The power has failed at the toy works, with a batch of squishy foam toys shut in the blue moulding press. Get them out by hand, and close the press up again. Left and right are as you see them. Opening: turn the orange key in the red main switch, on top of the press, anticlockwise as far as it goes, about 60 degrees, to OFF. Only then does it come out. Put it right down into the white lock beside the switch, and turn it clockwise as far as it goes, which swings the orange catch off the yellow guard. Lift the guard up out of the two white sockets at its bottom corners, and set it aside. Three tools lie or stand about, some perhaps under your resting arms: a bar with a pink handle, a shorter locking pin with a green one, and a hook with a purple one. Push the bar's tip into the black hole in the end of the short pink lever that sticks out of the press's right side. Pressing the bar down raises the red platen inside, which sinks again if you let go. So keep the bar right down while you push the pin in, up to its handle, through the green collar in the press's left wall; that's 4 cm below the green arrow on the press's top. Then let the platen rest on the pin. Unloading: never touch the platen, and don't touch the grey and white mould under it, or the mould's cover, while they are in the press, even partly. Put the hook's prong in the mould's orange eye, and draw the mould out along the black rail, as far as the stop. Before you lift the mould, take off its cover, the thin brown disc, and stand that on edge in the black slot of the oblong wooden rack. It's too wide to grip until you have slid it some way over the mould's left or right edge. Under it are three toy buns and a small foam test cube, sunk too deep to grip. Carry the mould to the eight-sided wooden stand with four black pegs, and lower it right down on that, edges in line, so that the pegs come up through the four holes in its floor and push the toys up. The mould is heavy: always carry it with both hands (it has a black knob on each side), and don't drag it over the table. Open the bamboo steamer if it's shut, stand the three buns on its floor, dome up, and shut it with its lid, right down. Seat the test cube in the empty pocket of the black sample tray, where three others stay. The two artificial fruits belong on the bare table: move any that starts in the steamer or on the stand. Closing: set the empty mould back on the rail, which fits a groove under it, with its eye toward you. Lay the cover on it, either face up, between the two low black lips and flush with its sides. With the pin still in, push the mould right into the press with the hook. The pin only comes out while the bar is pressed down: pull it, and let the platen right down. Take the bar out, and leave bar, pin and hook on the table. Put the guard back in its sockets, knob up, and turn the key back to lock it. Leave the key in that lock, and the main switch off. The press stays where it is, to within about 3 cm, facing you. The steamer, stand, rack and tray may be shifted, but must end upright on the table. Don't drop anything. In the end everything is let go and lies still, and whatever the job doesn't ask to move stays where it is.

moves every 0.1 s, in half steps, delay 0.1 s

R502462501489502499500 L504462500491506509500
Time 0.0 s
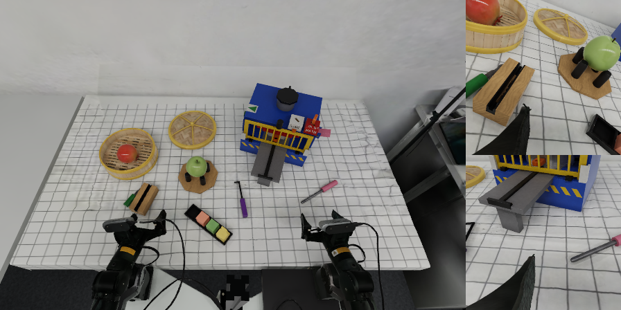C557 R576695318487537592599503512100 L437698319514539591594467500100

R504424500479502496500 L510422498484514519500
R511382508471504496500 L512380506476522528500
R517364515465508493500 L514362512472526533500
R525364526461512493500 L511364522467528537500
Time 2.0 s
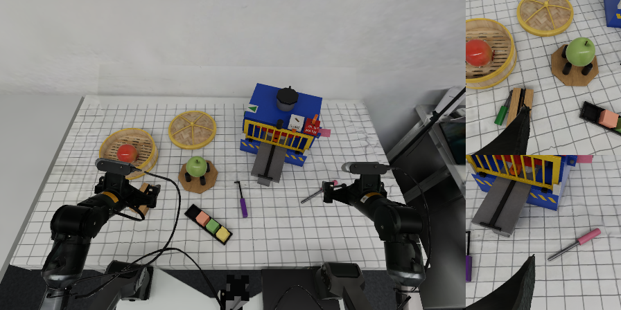C557 R582655325499571571600501501100 L439657326516570569598498480100

R494500537504510500460 L519526528493502501500
R489500573508518497460 L538552556485506503500
R485496623515532497460 L554580587478508507500
R485490655522540496472 L559596603474508511500
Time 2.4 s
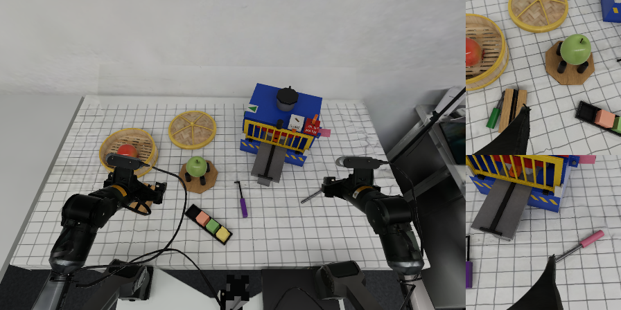C557 R580657334505571570600500494053 L445663333518576562597497476100

R481488671524544497485 L563602609474510511500
R479486674526544498500 L566600611474512511500
R477486673526542498500 L568594612475512509500
R475486670524542497500 L571588611477514509500
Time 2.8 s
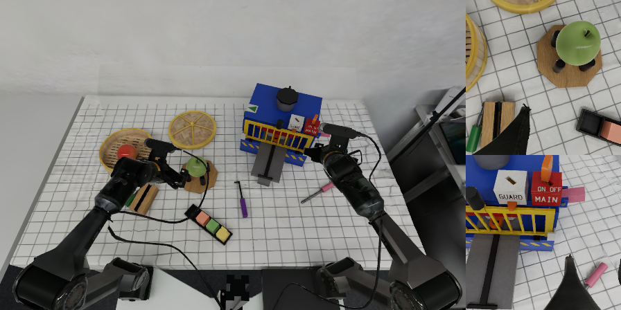C557 R577658363526564572595498468039 L455682351515589544596498471100

R479484645522536496500 L561574595480512508500
R485486616518530496500 L552562577484512505500
R496488563512518495500 L531534543492508503500
R502488526508510497500 L517512515496504500500
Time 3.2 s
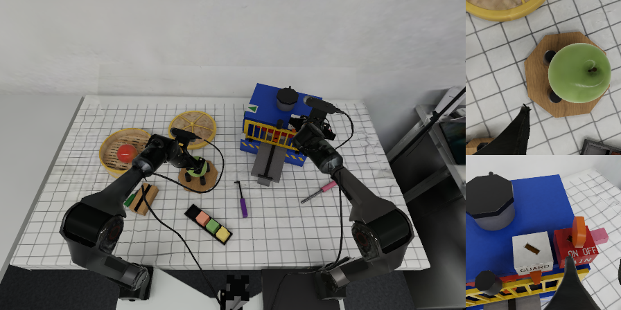C557 R573658385539557572588501452039 L464694366514593533594498466100

R503488504505504498500 L506500501
R503488499 L504496497
R503490499 L502498496
R503490499 L502498496
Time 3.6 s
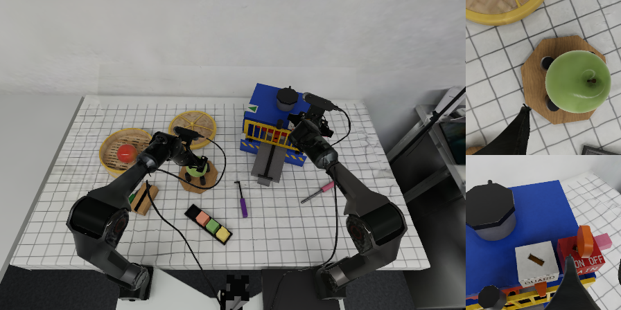C557 R573658386540557572587501451039 L464695366514593533594498466100

R501492498 L502498496
R501494498
R500496500
hold
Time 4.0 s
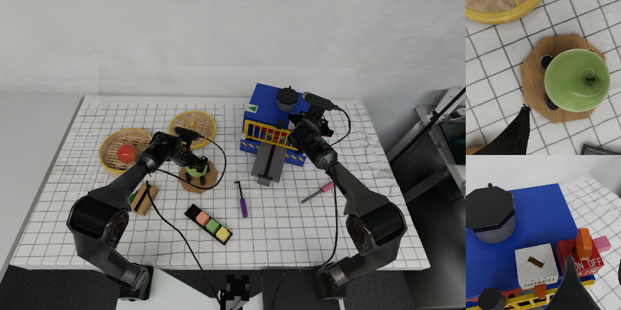C557 R573657386541556572587500451039 L465695366514594532594498465100

hold
R511516517 L504524509
R522532536 L509552521
R528548551 L511570526502500501500
R529558556 L511578526
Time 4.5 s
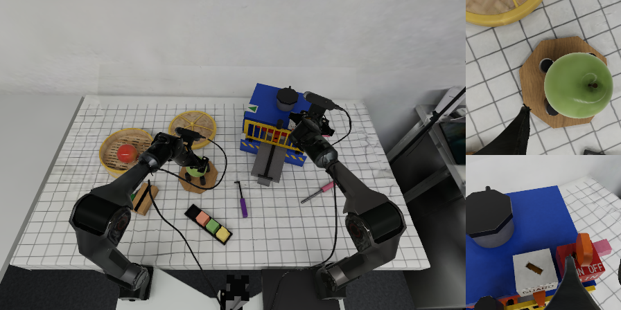C557 R576660390541555573587501450039 L466700368514594532594498465100

R518544539 L510572523
R509528523 L508566524
R502514510 L503546515
R500510504 L501526507
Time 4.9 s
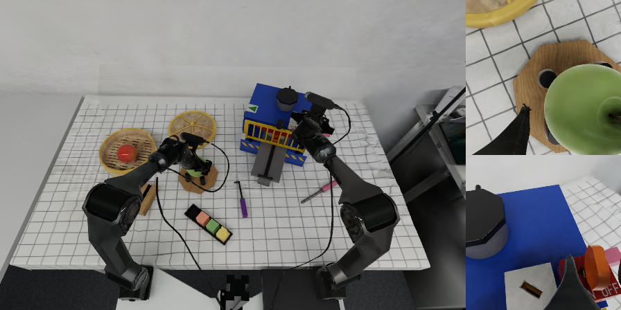C557 R578664394541555573587501450039 L468710372514594532594498465100

R500510504 L498512504
R502510505 L497508501
R500510504 L497508501
R501508503 L497508501
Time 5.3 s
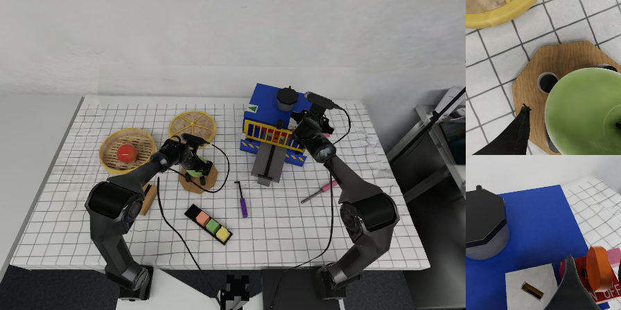C557 R578665395541555573587501451039 L468711372514593533594498465100

R500506500 L497508501
L498506499
hold
hold
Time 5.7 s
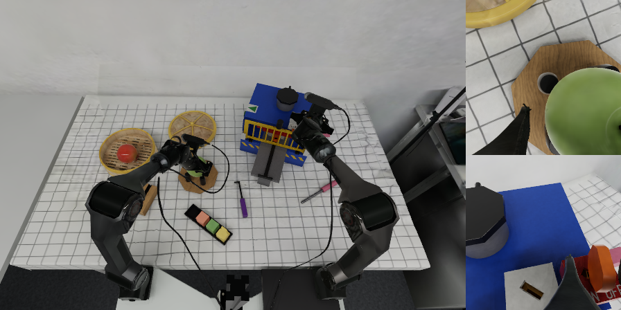C557 R578665395540555573587501451039 L468711372514593533594498465100

hold
hold
R500500500501500498462 L500500500500500500460
R500500500501500498462 L500500500500500500460
R500500500501500498477 L500500500500500500473
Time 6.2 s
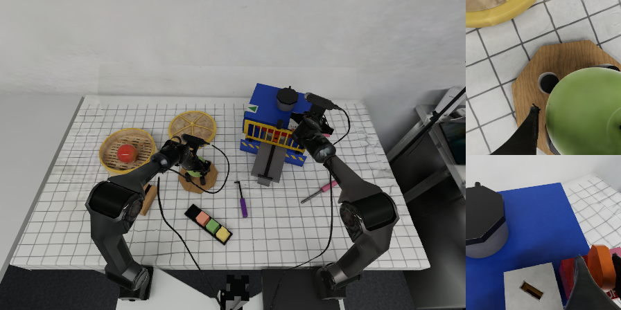C557 R578666394541555572587500450009 L468711372514593533594498465076

R497500501500500500492 L497500501500500500483
R496498500500500500493 L497500501500500500484
R497498501500500500493 L497500501500500500484
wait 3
R497500501500480500493 L501462498
R496498503501460498493 L501426498
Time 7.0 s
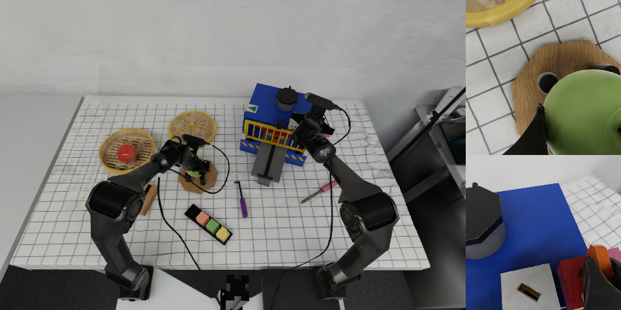C557 R578666394541555573588500452009 L468711372514594532594498465075

R492498503501442498493 L473400482500492500490
R492498503502436501493 L448386470503484499490
R492498503503438499493 L406410447503468499490
R494496503504440500493 L374436430500458500490
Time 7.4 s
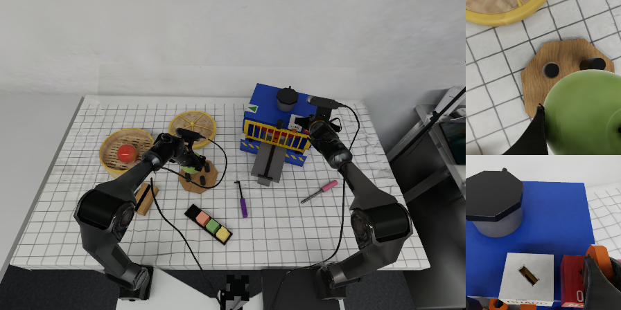C557 R579666395512556582599499487009 L458695366511593534597498474075

R495500502502450501493 L357470416499452502490
R495500502504460502493 L403488440497468501490
R495500502504460500493 L403496440500466500490
R494502499504452502493 L388506433500462500490
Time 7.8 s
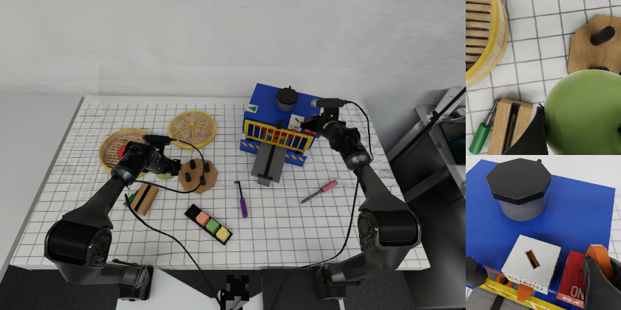C557 R579665395493556582600499509009 L442693356504594534600498493075

R491502500502442501493 L366514419501454498490
R489502499502436501493 L360522418503452499490
R488500498502434501493 L364526420504454500490
R488500498502438501493 L366530423504456500490
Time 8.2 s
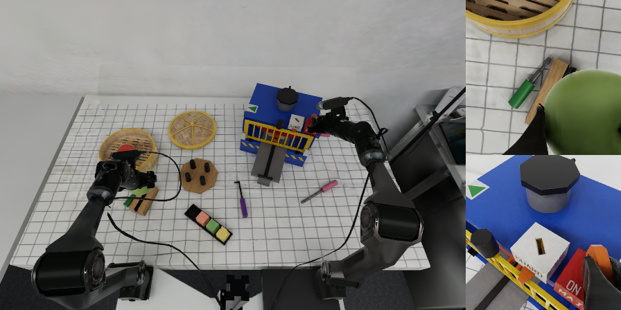C557 R579665395463556574589499545009 L415698338492594533597500525075

R488500498502444501493 L366534423505456498490
R489500499501464503493 L366534423505456498490
R492500498501480503493 L365534425504456500490
R494500499502506501492 L382540436506462501490
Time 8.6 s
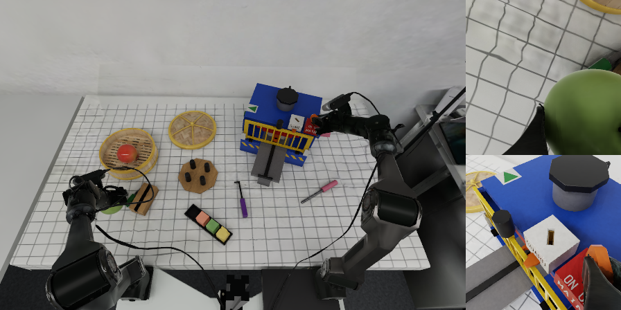C557 R579665395451556567581501559009 L395704325485594530588499547075

R496500500502522501493 L396550444504466500490
R496500500502520501493 L436556467503480499490
R496500500502514501493 L466558487502490501490
R496500500502506501493 L487558500
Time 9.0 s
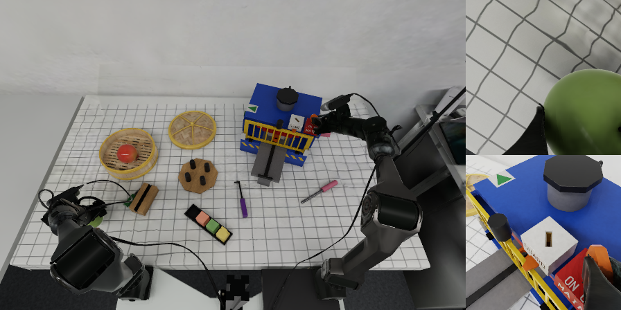C557 R579665395457556571585500552009 L383713317481594529580498559074

R496500500 L494556503
R496500500 L497536505
R496500500 L497516505
R496500500 L500504504
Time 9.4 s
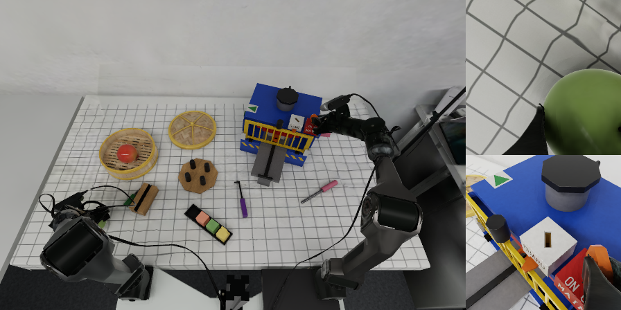C557 R579665395458556571586500551009 L382720317480594529580499559074

R496500500
R496502500
R496500500
hold
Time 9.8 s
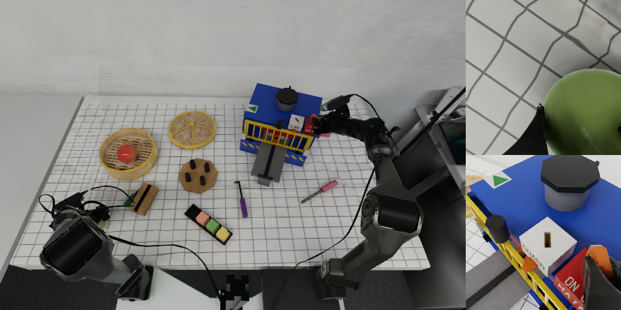C557 R579665395458555572586499551009 L382721317480594529580498560074

hold
hold
hold
hold
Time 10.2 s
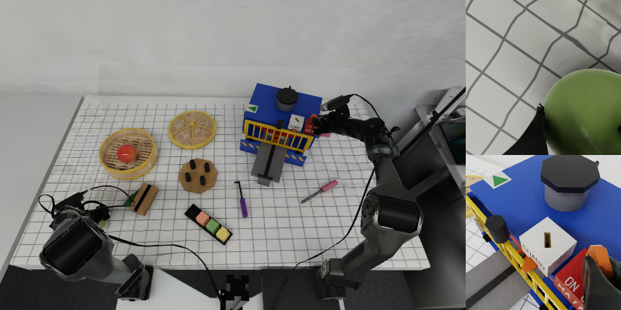C557 R579665395458555572586499551009 L382721317480593529580498560074

hold
R497486501 L500500500500500500525
R496472498 L500500500500500500525
R496458498 L500500500500500500517
R496444498
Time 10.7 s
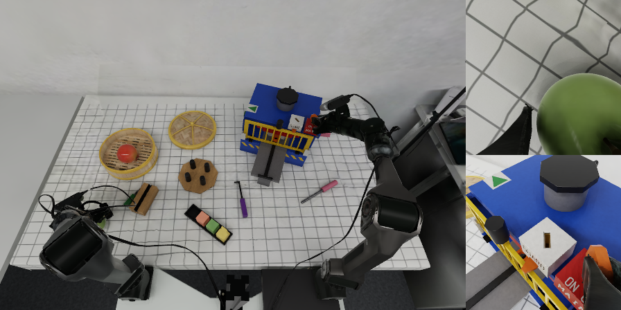C557 R579664395458556572587501550009 L382721317480593529580498560098

R498436499 L507462490
R496434498 L516426479
R497450496 L526394498
R500466496 L531378518500498500500
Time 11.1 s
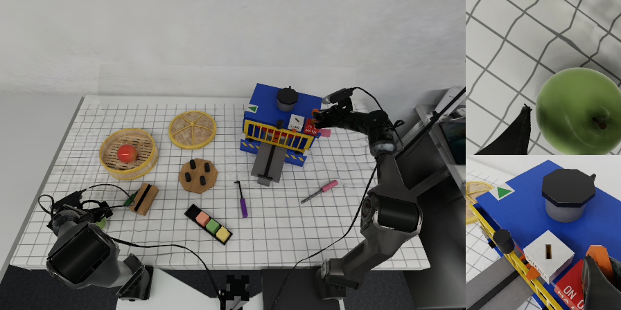C557 R577657395457555571586502551009 L385712316481593530580497560098

R482482504 L533390567501496503500
R457486514 L534406603503494504500
R440486520 L536436629504492505500
R441488526 L537462641504490505500
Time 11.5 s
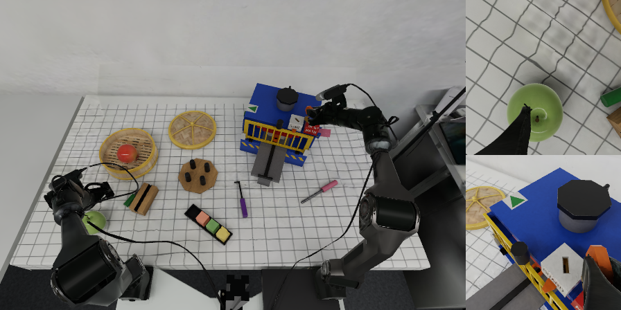C557 R569656396455556570585503553009 L391696332479592533580497560098

R471500521504504497492 L538484648504490505500
R498510517504506497492 L536492652503490506500
R517508511505506496492 L534498651505490507500
R519502507505504496492 L532502650505490507500
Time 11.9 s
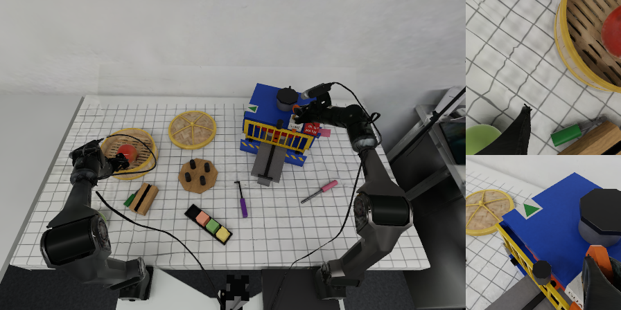C557 R563659398456556570585503552009 L399696361476591534578497563098

R518494505504502497492 L526504627504492505500
R516492504 L522502604504492505500
R516494504 L510496559502494505500
R516492504 L500492525500496504500
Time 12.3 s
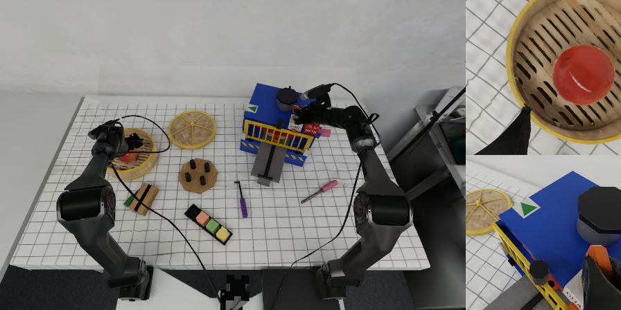C557 R563659399456556570585502552009 L403698377474590535576497565098

R514492503 L495490504
R512494502 L493490501
R508494502 L493490501
R504494500 L495490502
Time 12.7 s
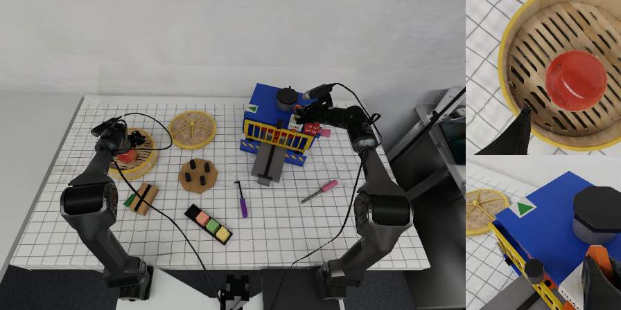C557 R564659399457555571586502551009 L403698378474590534576498565098

L496492500
L497494501
hold
hold
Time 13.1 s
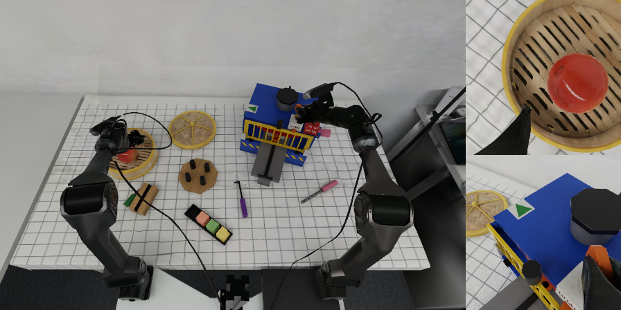C557 R565658399457555571586501551009 L402697378472590534575498566098

hold
hold
L494526511
L487554520
L482568527
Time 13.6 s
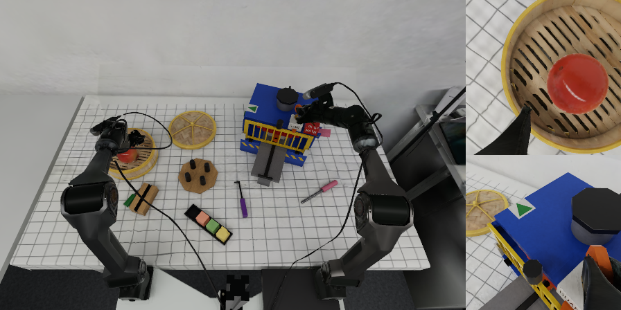C557 R564658399456555571586501551009 L402700379472590533575499566098

L480572526
L479568523
L478564520
L485542512
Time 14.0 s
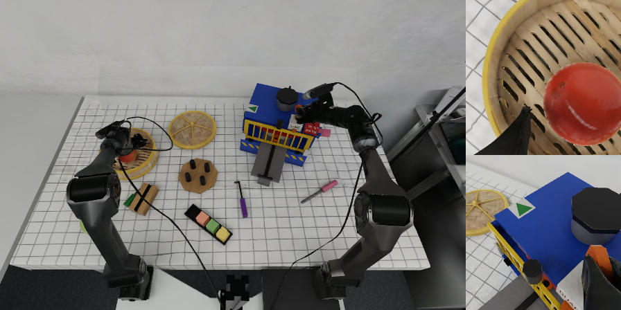C557 R564658399457555571586501551009 L399711383473590533576499565098

L490522506
L493508501
L496506500
L494506499
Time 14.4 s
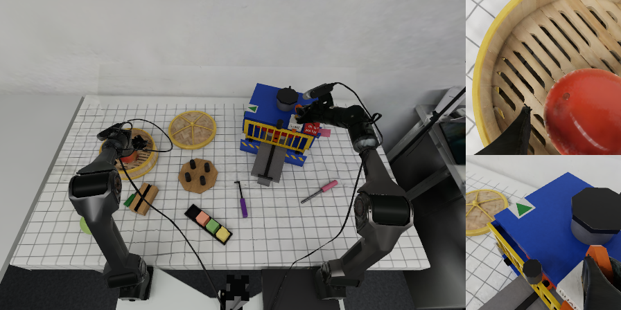C557 R564658399457555571586501551009 L399713384472590533576499565098

L494506499
L496506498
L499504497
hold
